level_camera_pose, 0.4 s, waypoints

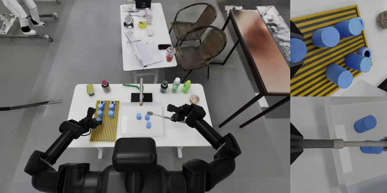R 233 1147 456, -35 94 6, 17 0 99, 15. L -353 1201 458, 25 82 51, 92 -4 -39, 37. Camera 1252, 1 87 49, 100 -1 0
R558787364465594506517500599015 L412800364525582551592496461037

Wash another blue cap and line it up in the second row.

R558787364465594505516500599000 L412796364526582551592495461058
